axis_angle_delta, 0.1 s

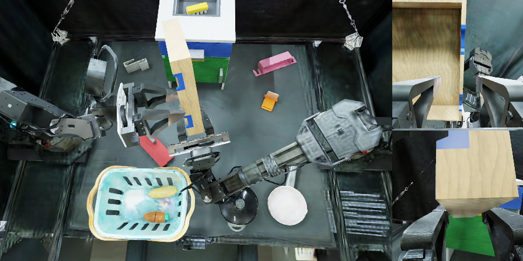R 6 32 257, 90 25 36, 25 -97 6, 36. L -41 50 365, 25 -97 4, -88 -21 42, 47. Camera -244 3 777, 34 2 -94, 3 -100 -1

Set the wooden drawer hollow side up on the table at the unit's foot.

right position: 0.0 0.0 0.0; gripper: 0.0
left position: 0.3 -0.8 0.4; rotation: -0.86 0.27 0.43 0.6; gripper: 4.6
